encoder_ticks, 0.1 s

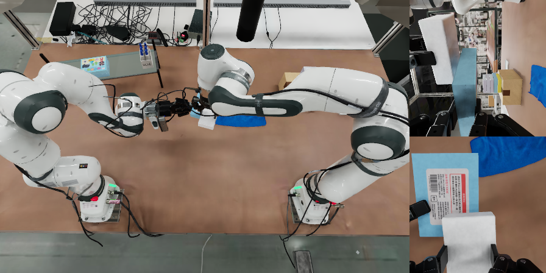R joints 36 6 28 -105 -2 111 81, 266 -5 325, -3 0 -100, -28 -96 1, 59. L joints 4 6 -40 -150 -127 109 -105, 340 55 272, 11 -99 1, 2 0 -100, 26. Camera -204 25 1159, 40 -2 -91, 1 -100 2
2456,2119,2361,850,2023,3309,2964,59,2096,2119,1598,343,607,3287,850,26

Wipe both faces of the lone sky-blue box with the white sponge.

2463,2144,2360,864,1990,3321,2988,20,2095,2132,1597,339,616,3284,846,0
